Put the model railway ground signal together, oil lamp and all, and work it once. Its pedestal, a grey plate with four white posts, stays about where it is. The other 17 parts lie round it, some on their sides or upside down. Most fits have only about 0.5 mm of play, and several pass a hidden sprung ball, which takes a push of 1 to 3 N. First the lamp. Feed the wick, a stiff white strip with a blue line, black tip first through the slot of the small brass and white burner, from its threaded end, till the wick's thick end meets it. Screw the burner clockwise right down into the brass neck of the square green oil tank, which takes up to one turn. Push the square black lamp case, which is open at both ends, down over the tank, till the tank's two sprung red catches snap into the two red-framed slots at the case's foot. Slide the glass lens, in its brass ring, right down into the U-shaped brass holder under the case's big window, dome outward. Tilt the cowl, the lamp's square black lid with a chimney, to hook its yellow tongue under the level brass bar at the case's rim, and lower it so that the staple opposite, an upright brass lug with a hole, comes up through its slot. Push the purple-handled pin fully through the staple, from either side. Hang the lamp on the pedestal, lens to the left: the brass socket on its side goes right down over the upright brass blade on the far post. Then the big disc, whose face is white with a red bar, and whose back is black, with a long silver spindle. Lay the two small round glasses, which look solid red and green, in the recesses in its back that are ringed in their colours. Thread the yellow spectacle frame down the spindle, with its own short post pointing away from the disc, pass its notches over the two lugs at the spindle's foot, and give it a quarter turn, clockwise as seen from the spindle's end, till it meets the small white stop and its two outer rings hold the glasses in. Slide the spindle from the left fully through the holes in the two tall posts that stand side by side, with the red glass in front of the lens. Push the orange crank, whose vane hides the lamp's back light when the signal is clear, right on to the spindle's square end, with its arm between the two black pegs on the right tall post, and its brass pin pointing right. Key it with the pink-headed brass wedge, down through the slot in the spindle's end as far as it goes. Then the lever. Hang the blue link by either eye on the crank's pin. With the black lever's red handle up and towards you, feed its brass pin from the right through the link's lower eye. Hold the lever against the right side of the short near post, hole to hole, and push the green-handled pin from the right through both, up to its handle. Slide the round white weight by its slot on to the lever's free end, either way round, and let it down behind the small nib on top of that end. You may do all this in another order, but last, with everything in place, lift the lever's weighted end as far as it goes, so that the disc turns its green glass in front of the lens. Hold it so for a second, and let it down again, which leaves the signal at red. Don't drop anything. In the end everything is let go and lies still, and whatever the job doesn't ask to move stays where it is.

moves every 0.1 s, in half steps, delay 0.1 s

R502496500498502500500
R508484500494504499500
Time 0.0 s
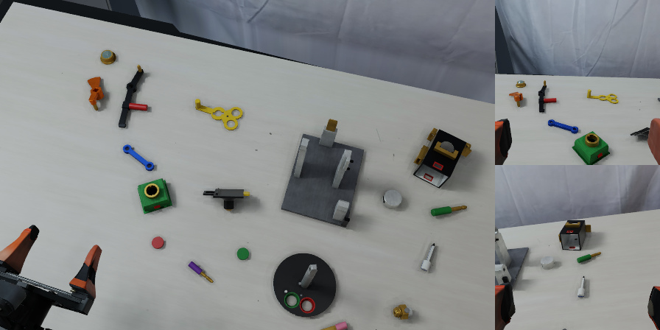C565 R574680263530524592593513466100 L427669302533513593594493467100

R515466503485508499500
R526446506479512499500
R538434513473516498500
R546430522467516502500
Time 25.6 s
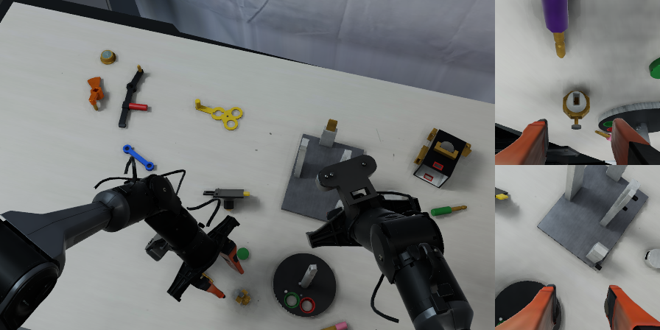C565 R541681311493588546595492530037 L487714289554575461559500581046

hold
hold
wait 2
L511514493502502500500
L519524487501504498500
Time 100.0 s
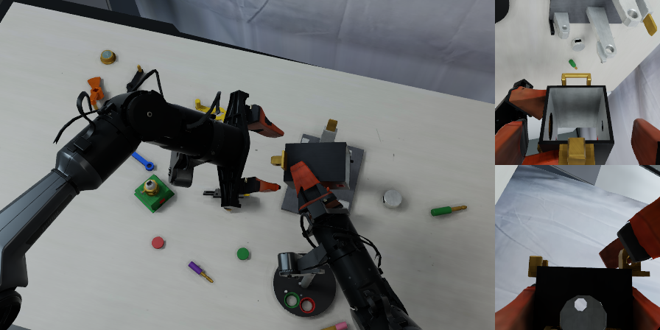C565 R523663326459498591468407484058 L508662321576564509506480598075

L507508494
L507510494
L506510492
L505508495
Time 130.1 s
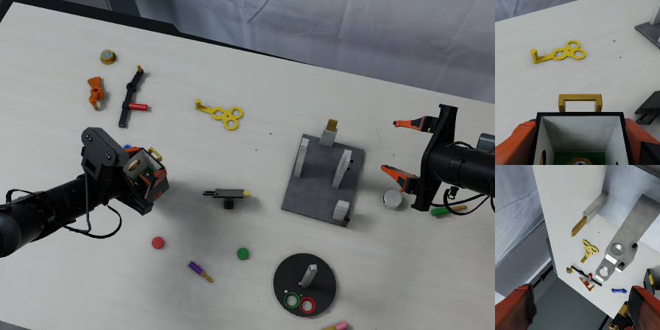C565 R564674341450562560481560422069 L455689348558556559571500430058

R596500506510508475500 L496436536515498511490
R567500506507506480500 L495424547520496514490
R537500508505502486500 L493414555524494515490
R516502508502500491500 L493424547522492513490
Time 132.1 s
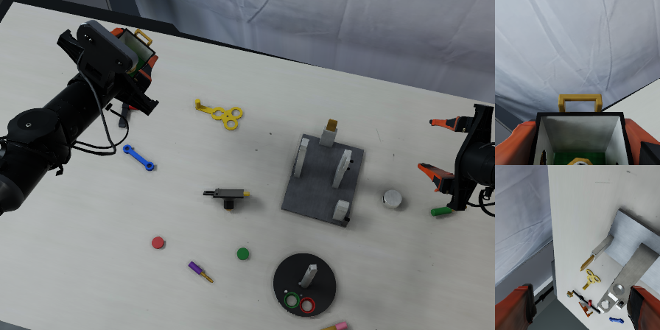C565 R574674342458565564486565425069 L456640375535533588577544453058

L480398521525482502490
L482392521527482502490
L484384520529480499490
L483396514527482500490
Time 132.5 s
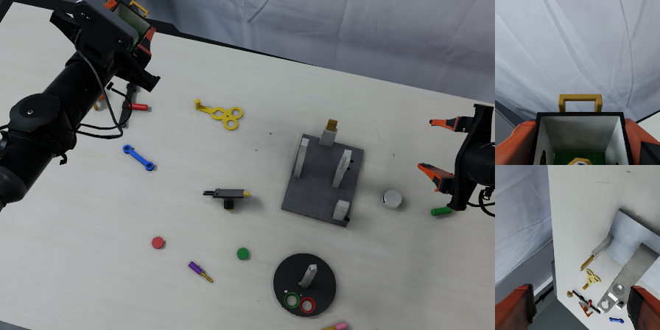C565 R574674342458565564486565425069 L456630378530525592579548462058

L484404510524484498490
L483412508522484499490
L483414508520484497490
L483416504520484497490
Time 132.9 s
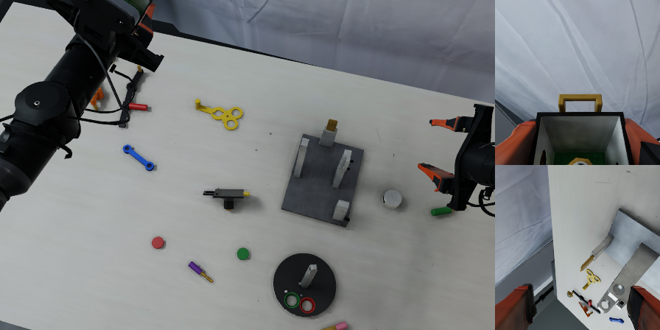C565 R574674342458565564486565425069 L458621380528517595582548467058

L480422503518486500490
L478428501518486500490
L478434501516486500490
L477434499516486498490
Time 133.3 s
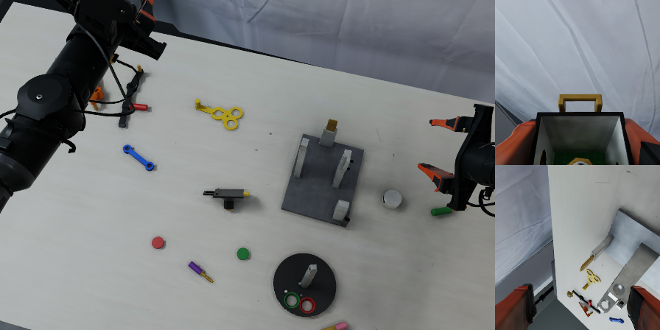C565 R574674342458565564486565425069 L458618380526514595583547470058

L479434499516486498490
L479432497516486498490
L477436497516488500490
L474444496515488501490
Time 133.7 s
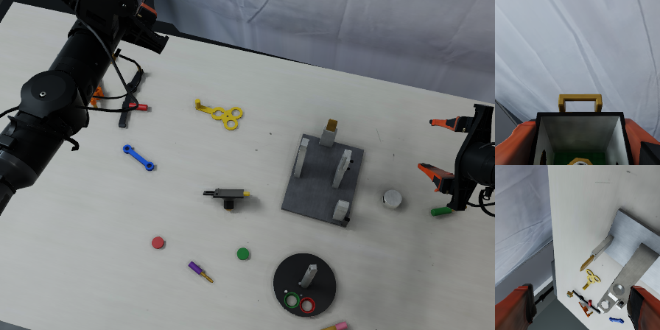C565 R574674342458565564486565425069 L459615380525512596584547472058

L474448496512488499490
L474450496513488501490
L474450496513488501490
L474450496513488501490
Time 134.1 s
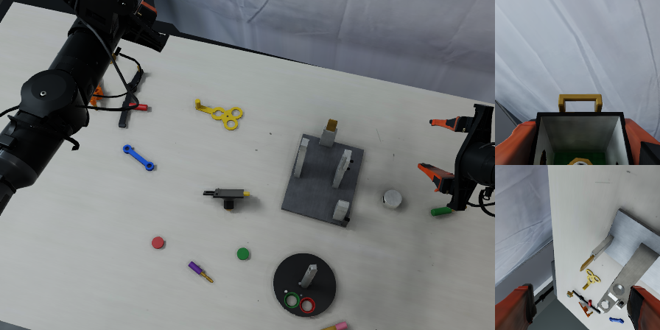C565 R574674342458565564486565425069 L458614381525511596584547473058

L478456495511490502490
L485468496509494502490
L492480494504498501490
L499486494
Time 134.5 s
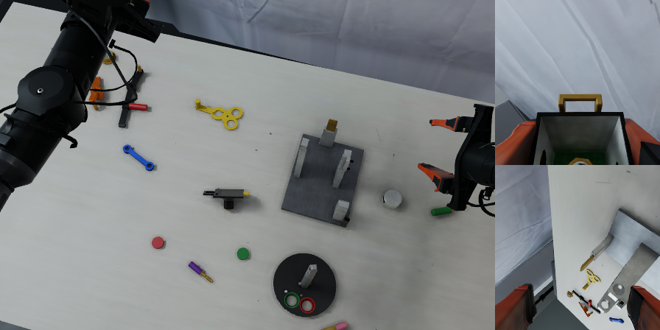C565 R574674342458565564486565425069 L456610380521508598584549478058

L499492496
L500496498
hold
L511472503506498492490
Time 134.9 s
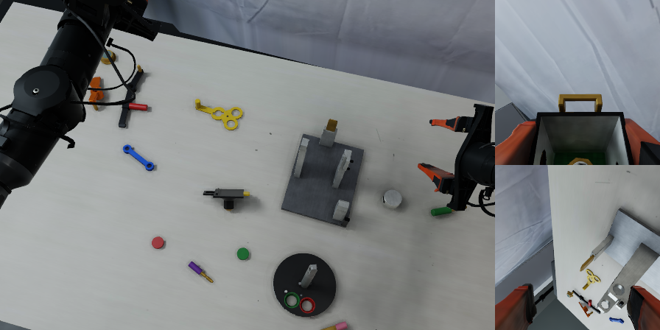C565 R574674342458565564486565425069 L456609380521507598585549479058

L522444505510496483490
L531424509515496476490
L546436513511500470490
L560454518504504466490
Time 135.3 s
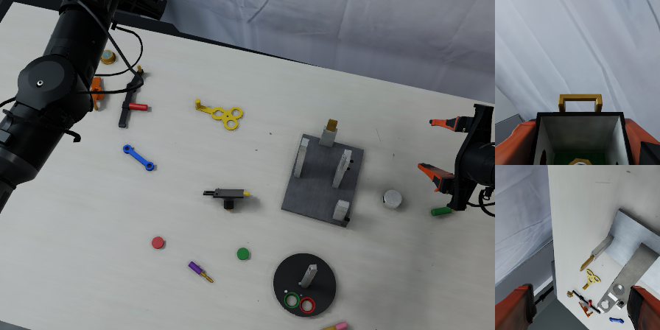C565 R574674342458565564486565425069 L459595379519496598590540485058

L554480520499506471490
L567502521493510471490
L577514522490514467490
L564518519491512473490
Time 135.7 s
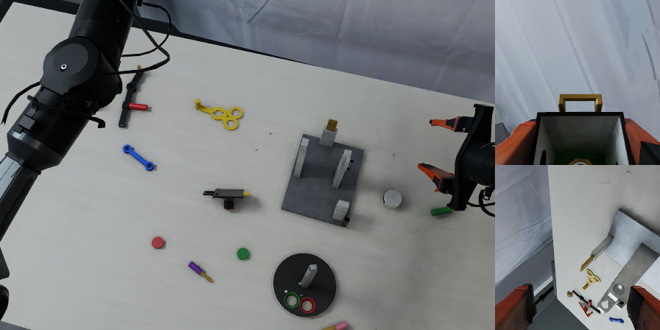C565 R574674342458565564486565425069 L468591382520492598596523482058

L572528518490516474490
L582532517488520474490
L574530515488518476490
L581536513486520477490
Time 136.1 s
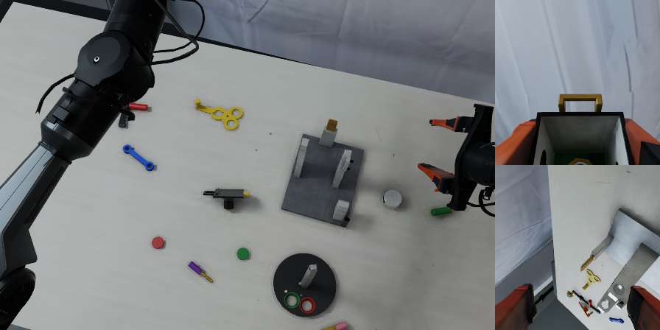C565 R574674342458565564486565425069 L478595384526494596596508474058

L587540512484520475490
L587540510484520475490
L590546505484518477490
L589550503485518479490
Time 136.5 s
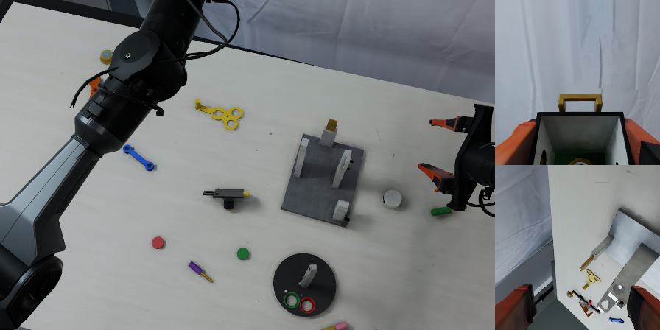C565 R574674342458565564486565425069 L491602386533498594594491467058

L591550503483518480490
L566536502488514484490
L565540499489512488490
L570546493487510491490
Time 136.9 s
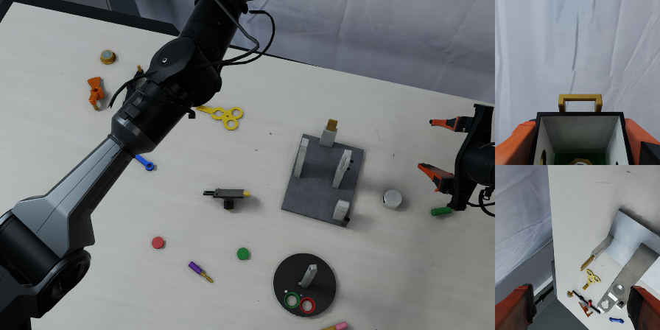C565 R574674342458565564486565425069 L501609387538503593591481464058

L579550493485510489490
L561540496488510493490
L564548491489510497490
L565554488489510498490
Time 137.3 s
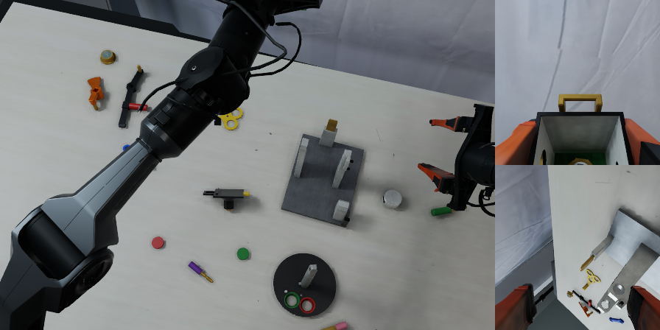C565 R574674342458565564486565425069 L510617385539509591590475464058

L570560485487508499490
L553544489492508500490
L552550485491506504490
L557556482489506507490
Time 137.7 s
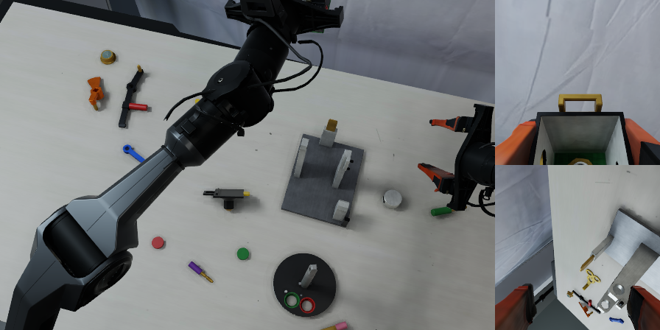C565 R574674342458565564486565425069 L517626384539516590590474465058

L561562479488504509490
L544548487491504506490
L545554481492504510490
L548560476493504512490
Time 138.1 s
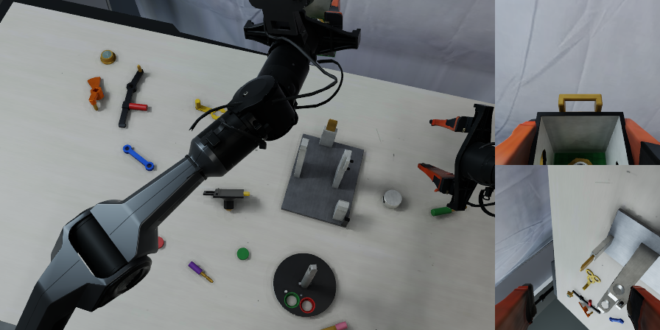C565 R574674342458565564486565425069 L524636380537526589592477469058

L549566474491504514490
L537550483495504512490
L538554478493506512490
L541560474491506514490
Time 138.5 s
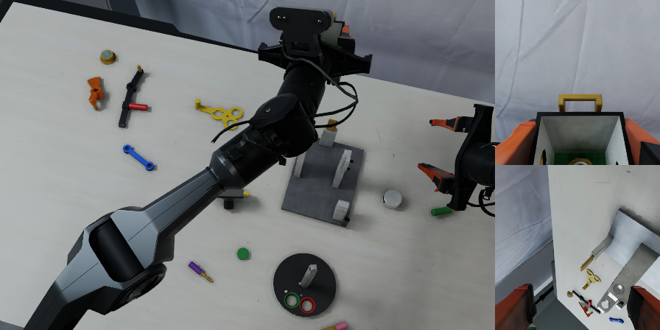C565 R574674342458565564486565425069 L528645376534535587594483471058

L544566469490504517490
L534550477495504512490
L533558476495506514490
L534564471493506514490
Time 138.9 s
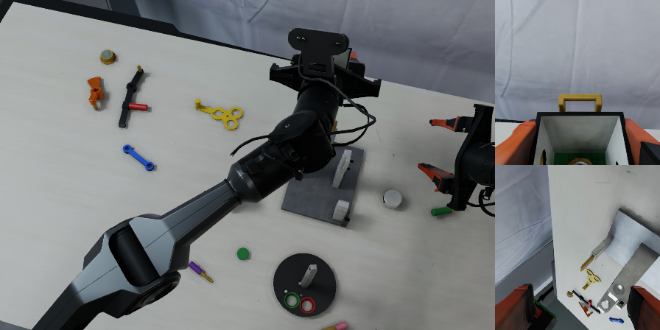C565 R574674342458565564486565425069 L532654371531543585595489471058

L534570471494506516490
L528562479495504514490
L523558486496504509490
L520550489498506507490
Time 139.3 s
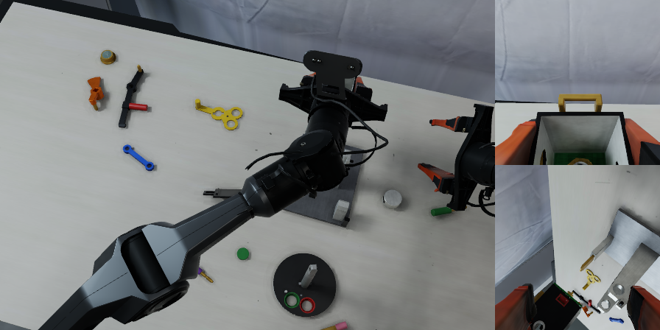C565 R574674342458565564486565425069 L535662367527549583596495471058

L517544492499506504490
L515540494
L517528496502506501490
L519514495506506501490
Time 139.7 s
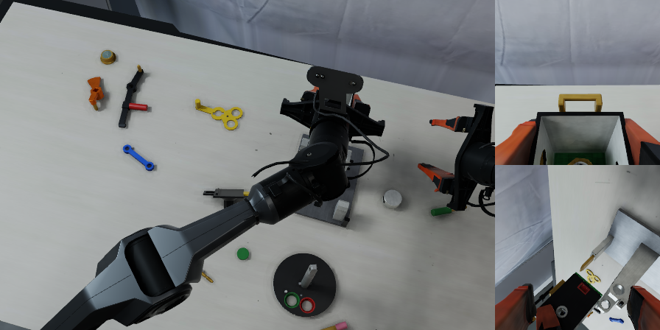C565 R574674342458565564486565425069 L535670366525553581596498472058

L518508498506506501490
L518514498504506501490
L517520496502506501490
L516526498502506501490
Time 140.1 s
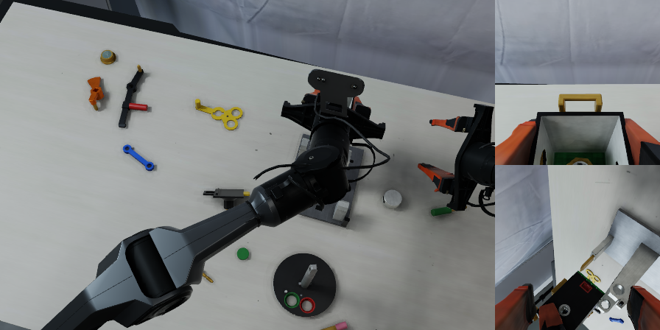C565 R574674342458565564486565425069 L536671365525553581596498472058

L514522499502506501490
L513518501504506501490
L515512503504506501490
L515506503506506501490
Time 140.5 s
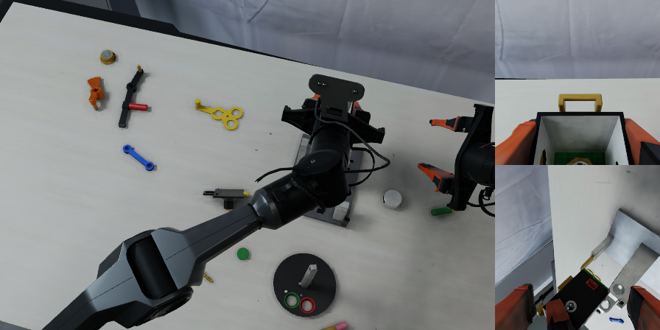C565 R574674342458565564486565425069 L536673364524554581596499472058

L515502503506508501490
L513502503506506499490
L511504502504506499490
L508504500
